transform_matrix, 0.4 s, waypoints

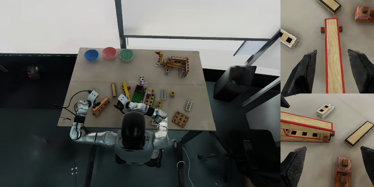R 304 150 117, 44 79 -42, 87 -49 0, 74. L 287 287 136, 55 -31 -77, -54 -84 -4, 42. Camera -180 -18 1139, 48 0 -88, 4 -100 2
right matrix: 0.205 0.874 0.441 0.304 0.371 -0.486 0.791 0.150 0.905 0.001 -0.424 0.117; gripper: 0.074
left matrix: 0.639 -0.538 0.550 0.287 -0.440 -0.842 -0.312 0.287 0.631 -0.043 -0.775 0.136; gripper: 0.042

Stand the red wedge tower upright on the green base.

right matrix: 0.205 0.869 0.451 0.304 0.366 -0.495 0.788 0.150 0.908 0.003 -0.420 0.117; gripper: 0.076
left matrix: 0.818 -0.511 0.264 0.288 -0.485 -0.859 -0.160 0.285 0.309 0.003 -0.951 0.127; gripper: 0.054
